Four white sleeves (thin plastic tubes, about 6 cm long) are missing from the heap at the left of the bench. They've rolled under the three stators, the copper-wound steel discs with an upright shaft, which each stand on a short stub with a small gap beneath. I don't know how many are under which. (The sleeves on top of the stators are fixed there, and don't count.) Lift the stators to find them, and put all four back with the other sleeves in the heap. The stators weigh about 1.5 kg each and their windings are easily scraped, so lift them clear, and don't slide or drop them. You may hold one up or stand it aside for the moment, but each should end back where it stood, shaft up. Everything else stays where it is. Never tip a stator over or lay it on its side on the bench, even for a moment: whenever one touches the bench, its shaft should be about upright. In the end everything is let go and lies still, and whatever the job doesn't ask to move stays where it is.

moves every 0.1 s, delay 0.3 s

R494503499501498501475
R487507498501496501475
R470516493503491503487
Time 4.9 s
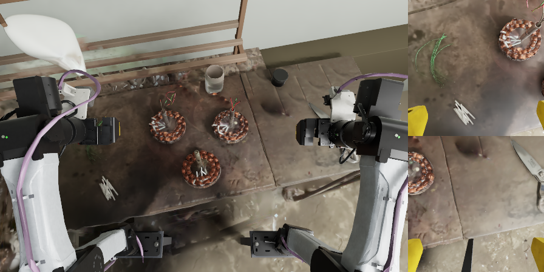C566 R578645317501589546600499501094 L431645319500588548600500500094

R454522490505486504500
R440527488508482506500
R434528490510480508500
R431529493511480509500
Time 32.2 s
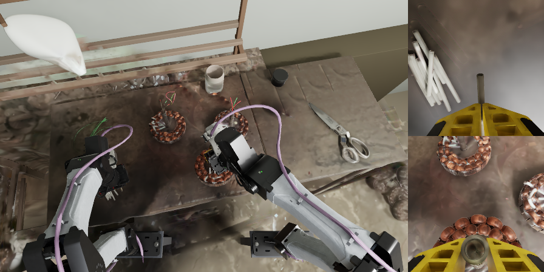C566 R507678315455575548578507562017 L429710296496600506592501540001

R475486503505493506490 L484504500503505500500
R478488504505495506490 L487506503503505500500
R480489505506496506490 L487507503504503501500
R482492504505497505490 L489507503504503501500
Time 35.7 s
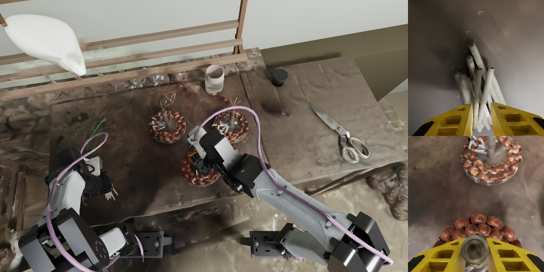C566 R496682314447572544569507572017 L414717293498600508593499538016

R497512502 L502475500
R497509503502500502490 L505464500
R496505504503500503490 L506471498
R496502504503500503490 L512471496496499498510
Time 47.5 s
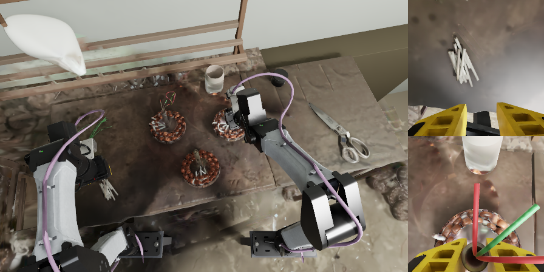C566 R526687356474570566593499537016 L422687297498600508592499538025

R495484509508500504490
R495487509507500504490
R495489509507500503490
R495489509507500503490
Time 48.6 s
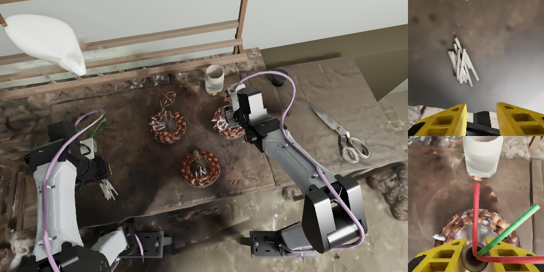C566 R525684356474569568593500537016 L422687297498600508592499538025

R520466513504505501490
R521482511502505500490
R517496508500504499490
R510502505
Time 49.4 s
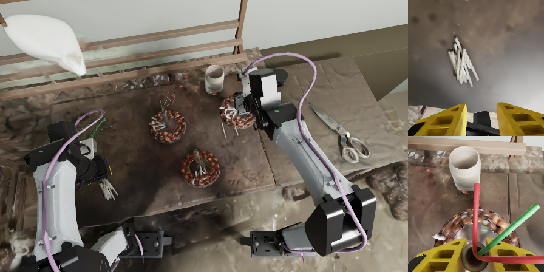C566 R532669359478569569595499530016 L422687297498600508592499538025

R499493510504500502490
R499493509504500502490
R499493509504500501490
R498494509504500501490
R498496508503500501490
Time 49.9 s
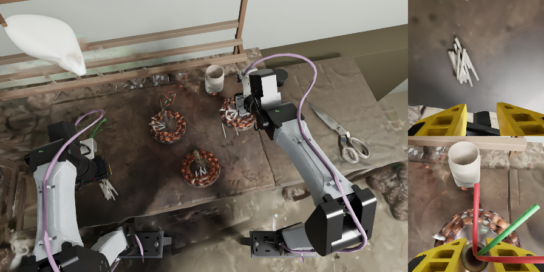C566 R532669358478570568595500531016 L422687297498600508592499538025

R498498507503499501490
R498499506
R498500506
R497500506
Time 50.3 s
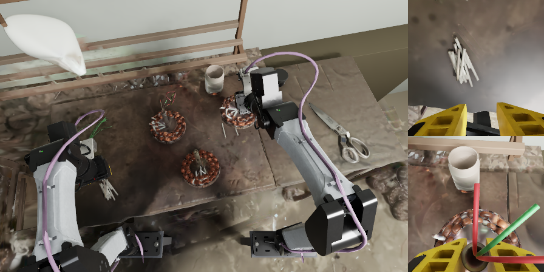C566 R532667359478569569595500530016 L422687297498600508592499538025

R497500506
R497499506
R497499506
R498498506503500501490
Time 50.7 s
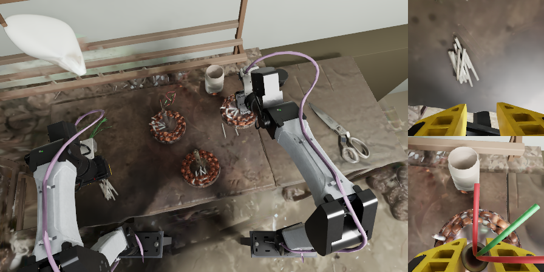C566 R533667359478569569595500531016 L422687297498600508592499538025

R498496505503500501490
R498494505504500501490
R498494505504500501490
R498494505504501501490
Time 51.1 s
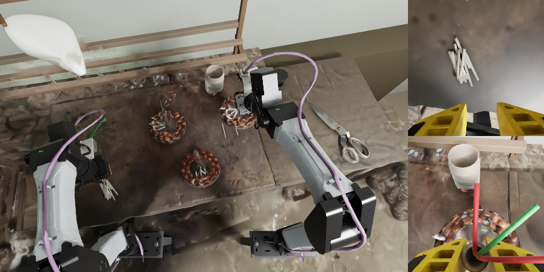C566 R532669359478569569595500531016 L422687297498600508592499538025

R503493507504502501490 L506497503
R507492509504503501490 L512495507
R520488515504506501490 L529490516501501501500
R532485521504509501490 L541484524501501501500
R545480527504512501490 L554483532502500501500
R553475532505515500490 L559486536503497501500
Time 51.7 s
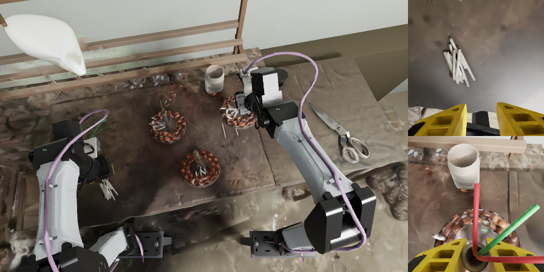C566 R533669360478569569595500531016 L425687298498600508593499536025

R555471533506515500490 L563493536502495501500
R554471532506514500490 L563495537503494501500
R548473528505513500490 L562497541504493502500
R542478524504511500490 L562499543505493501500
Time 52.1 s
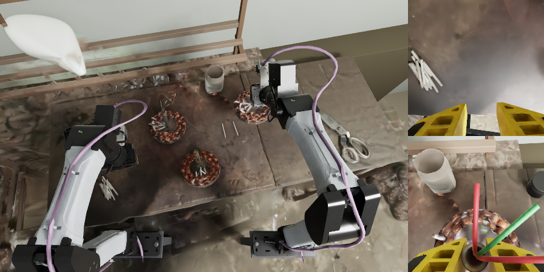C566 R548667366487570570598501518016 L445684308498600508597499526025

R529483518503508500490 L562504544506494501500
R519487512502505500490 L562508543506495501500
R508490507502503500490 L562514543506496501500
R500491504 L562517544506497501500
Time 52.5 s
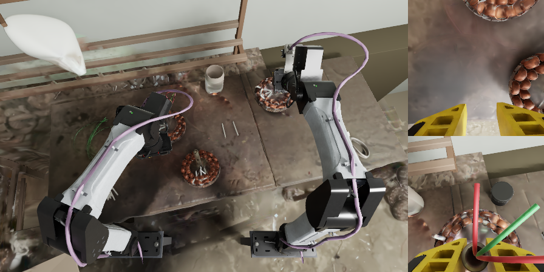C566 R565661374499568573600499503016 L468686318497600508597501523025

R497489504504500501490 L561522543505498501500
R496488505504500501490 L560524542505498501500
R496487506505500501490 L560526541505499501500
R497486506505500501490 L560527540505499501500
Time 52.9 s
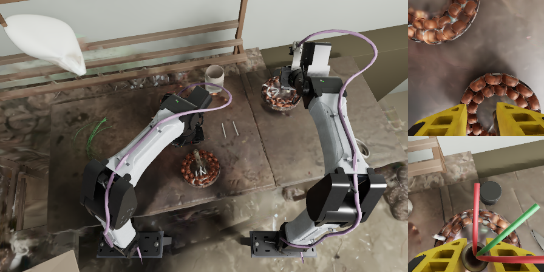C566 R570661375502570571600499499016 L490692330497599511598501522025

R497487506505500501490 L552531536504499501500
R497488506505500501490 L542535531503499502500
R497490506505500501490 L523531520501498503500
R498493505504500501490 L510524513500498503500
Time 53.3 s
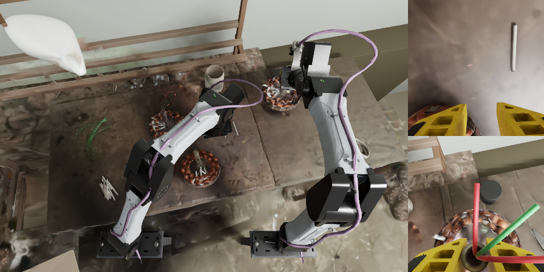C566 R570661375502570571600499499016 L513702342499599515598498519025

R500494505504500501490 L500511507500498503500
R501494505504500500490 L498501505501498502500
R501494505504500500490 L497498504502498502500
R501494505504500500490 L496499503501498502500
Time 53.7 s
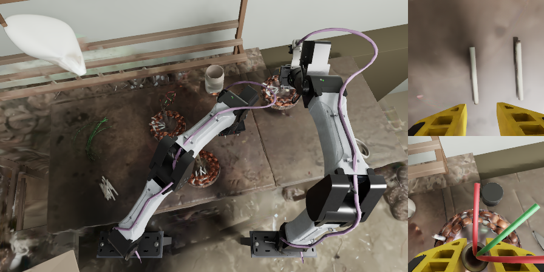C566 R569660375501569572600499499016 L523713348498599516598499518025

R501494505504500500490 L496500503501498502500
R501494505504500500490 L496500502
R501494505504500500490 L497500503
R501494505504500500490 L498500502
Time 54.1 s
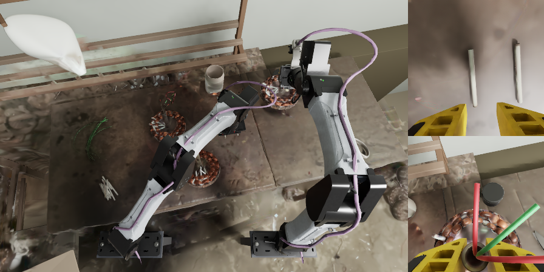C566 R568660375501569572600500499016 L524713349498599516598499519025

R501494505504500500490 L499501502
R501494505504500500490 L499502500
R500494505504500500490 L499502499
R500493505504500500490 L500501499
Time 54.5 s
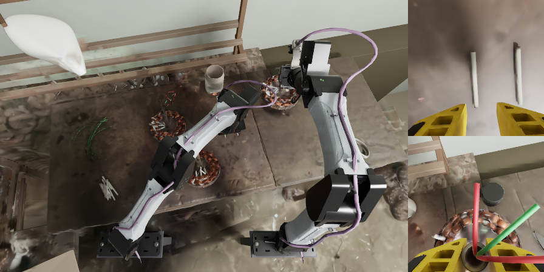C566 R568660375501569572600500499016 L523713349497598517598500520025

R500494505504500500490
R500494505504500500490
R500494505504500500490 L499504503
R500493505504500500490 L497507506
R500494505504500500490 L496512509
R500494505504500500490 L495515512
R500494505504500500490 L495515511
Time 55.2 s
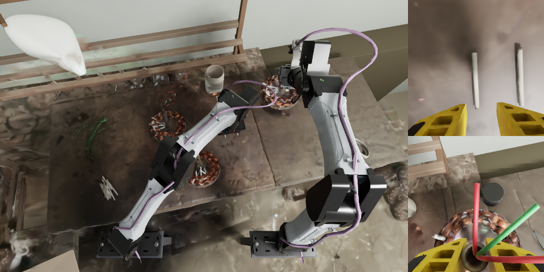C566 R568660375501569572600500499016 L523713349496598517598500520025

R500494505504500500490 L497514510
R500494505504500500490 L499513506501502499500
R500494505504500500490 L500514502
R500494505504500500490 L500510502500502500494
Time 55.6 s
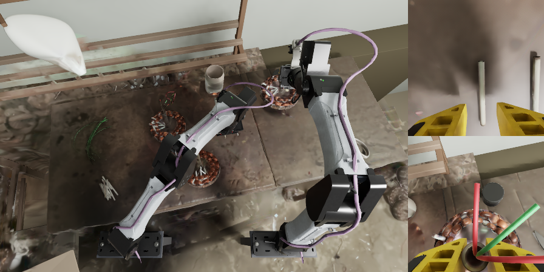C566 R568660375501569572600500499016 L521718351495599515598502521025

R500494505504500500490 L499508502499502500494
R500493505504500500490 L499506502
R500492506504500500490 L499506501
R500491506504500500490 L499506501
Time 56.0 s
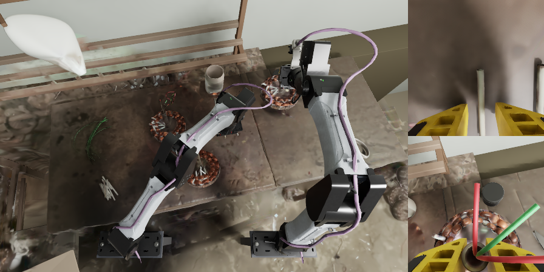C566 R568660375501570572600500499016 L521721351495599516598501521022

R500491506504500500490 L499506501
R499491506504500500490 L499506501499501500493
R499491506504500500490 L499505501499500500493
R500491506504500500490 L498505500
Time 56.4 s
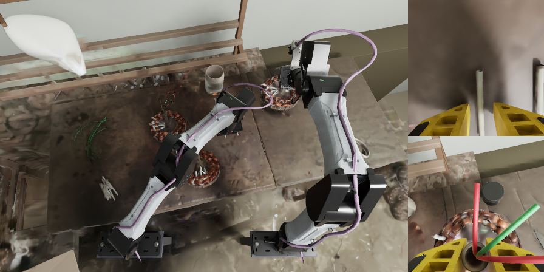C566 R568660375501570572600500499016 L521721352495599516598501520020

R500491506505500500490 L497505499
R500491506505500500490 L497505499
R500491506504500500490 L497505499
R500492506504500500490 L497505499499500501487
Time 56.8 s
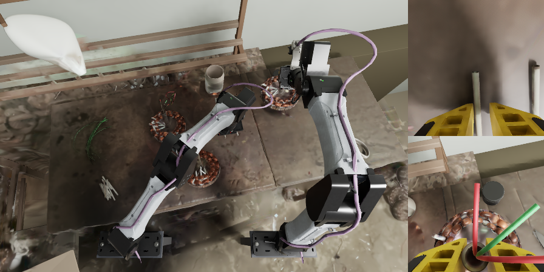C566 R568661375501570572600500499016 L522721352496599516598501519014

R500491506504500500490 L497505499499500501487
R500491506505500500490 L496505499
R500491506504500500490 L495505498
R500491506505500500490 L495505497
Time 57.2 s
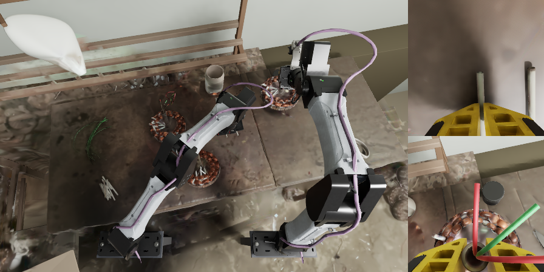C566 R568661375501570572600500499016 L523721352497599517598500519002

R499491506504500500490 L495505497
R500491506504500500490 L495499496
R500492506504500500490 L495494496
R500491506505500500490 L496482495499499501500
R499492506504500500490 L498471495
R500492506504500500490 L499466495
R500492506504500500490 L502462496
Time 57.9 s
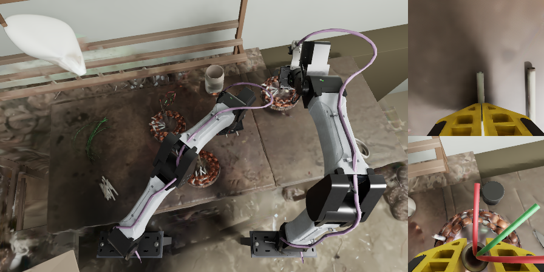C566 R568661375501570571600500499016 L523721352497599517598500519001

R500492506504500500490 L502471496
R500493505504500500490 L501479494
R500494505504500500490 L502483495
R500495505504500500490 L503484497
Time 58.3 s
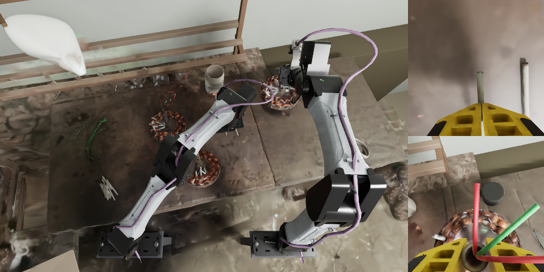C566 R568660375501570572600500499016 L522715352496599516598501519001

R500495505504500500490 L504484498503500499500
R500495505504500500490 L504483499503500498500
R500495505504500500490 L504484499503500498500
R500495505504500500490 L503484500503499498500
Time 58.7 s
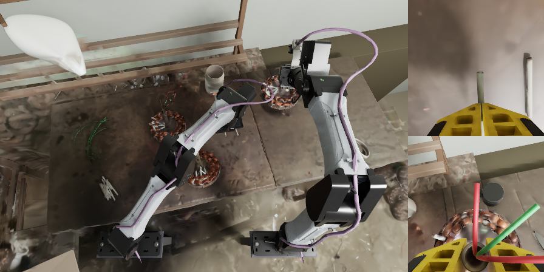C566 R568660375501569572600500499016 L521715351495599514598502519001

R500495505504500500490 L503484500503499498500
R499495505504500500490 L502485501503499498500
R500495505504500500490 L502487500503500499500
R500495505504500500490 L501493500
R500495505504500501490
R500495505504500501490 L499506499
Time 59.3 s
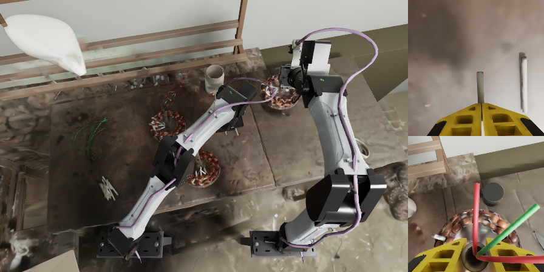C566 R568660375501569572600500499016 L521712352496599516598501520001

R500495505504500501490 L499506499
R499495505504500500490 L499506499
R499495505504500500490 L499505499
R500494506504500500490 L499505499
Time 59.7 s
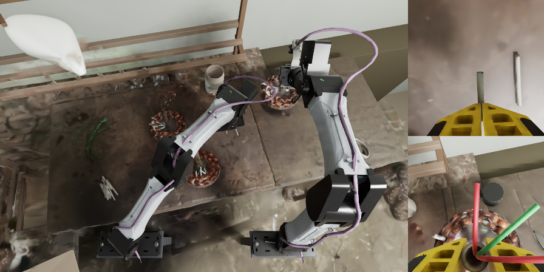C566 R568660375501569572600499500016 L522710351496598518598500520001

R500492506504500500490 L500503500
R500491507505500501490 L500502501
R499491507505500500490 L500502501
R500490507505500500490 L501502501
